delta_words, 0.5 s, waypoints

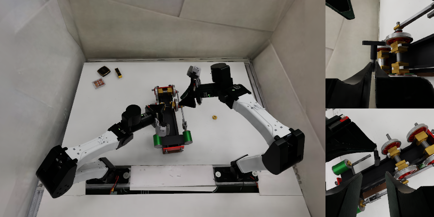R 83 688 452, -92 37 15, 26 27 93, 40. L -4 739 448, 83 19 52, 3 92 -38, 6. Camera 953, 0 86 51, 100 0 0

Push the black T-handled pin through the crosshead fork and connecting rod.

R right 2 up 2 tipaway 1 open 1 L right 12 up 33 tipaway 7 cw 4 tipright 3 close 6
